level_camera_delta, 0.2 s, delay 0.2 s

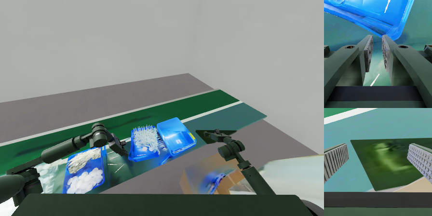R 412 735 564, -1 66 76, 100 4 -2, 85. L -272 754 390, 17 98 10, 51 0 -86, 15. Base. Camera 835, 0 63 78, 100 0 0

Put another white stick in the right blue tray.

R500500500 L484495496500494503502 B500500500
